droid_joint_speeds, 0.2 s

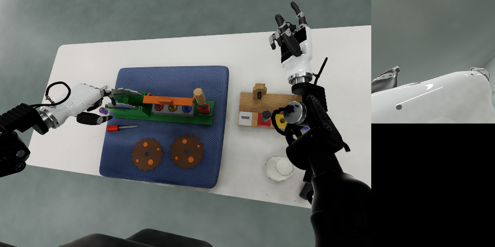R joints 49 -9 29 29 13 12 26, 637 -220 274, 59 40 70, 80 -35 -48, 96, tips -34 81 226, -22 195 195, -40 120 159, -60 125 150, -80 130 142. L joints -132 30 86 -120 34 38 -4, 375 217 204, 2 -49 -87, 99 -12 9, 30, tips 36 122 223, 31 169 208, 41 123 159, 61 128 151, 82 135 145. Camera 228 -136 745, 22 23 -95, 14 -97 -20

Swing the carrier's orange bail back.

[0.00, 0.00, 0.00, 0.00, 0.00, 0.00, 0.00, 0.00, 0.000, 0.000, 0.000, 0.000, 0.000, 0.000, 0.000, 0.000, 0.000, 0.000, 0.000, 0.000, 0.000, 0.000, 0.000, 0.05, 0.21, -0.42, -0.02, 0.35, -0.19, 0.46, 0.62, 0.000, 0.000, 0.000, 0.000, 0.000, 0.000, 0.000, 0.000, 0.000, 0.000, 0.000, 0.000, 0.000, 0.000, 0.000]
